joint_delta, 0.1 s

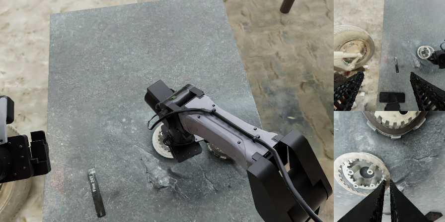R joints 29 113 84 -63 0 104, 311 -47 51, -4 -2 -100, -97 -26 4, 12. L joints 12 76 99 -84 6 10, 272 262 307, 47 0 -88, 1 -100 0, 94. Camera 58 34 808, 44 -8 -89, -17 -98 0

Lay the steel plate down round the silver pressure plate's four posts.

R501499519490493505488
